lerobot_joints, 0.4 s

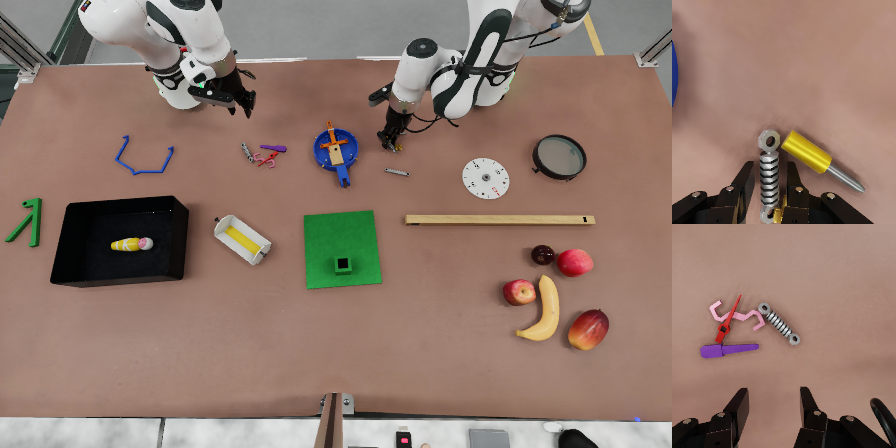R joints 55 -31 -1 -172 -1 142 69, 177 -278 149, 0 0 -100, -24 -97 0, 47. L joints -49 11 -4 -159 35 177 55, 200 189 15, 7 -9 -99, -62 77 -11, 30. Camera 819 26 939, -33 -2 -94, 0 100 -2
{"right_j1.pos": 54.6, "right_j2.pos": -30.7, "right_j3.pos": -1.5, "right_j4.pos": -171.7, "right_j5.pos": -0.8, "right_j6.pos": 142.3, "right_j7.pos": 68.9, "right_grip.pos": 52, "left_j1.pos": -48.6, "left_j2.pos": 11.4, "left_j3.pos": -3.9, "left_j4.pos": -159.3, "left_j5.pos": 34.9, "left_j6.pos": 176.6, "left_j7.pos": 54.6, "left_grip.pos": 33}

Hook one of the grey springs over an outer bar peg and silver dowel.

{"right_j1.pos": 54.6, "right_j2.pos": -30.7, "right_j3.pos": -1.5, "right_j4.pos": -171.7, "right_j5.pos": -0.8, "right_j6.pos": 142.3, "right_j7.pos": 68.9, "right_grip.pos": 53, "left_j1.pos": -48.2, "left_j2.pos": 11.0, "left_j3.pos": -4.3, "left_j4.pos": -159.6, "left_j5.pos": 34.7, "left_j6.pos": 176.4, "left_j7.pos": 54.9, "left_grip.pos": 29}
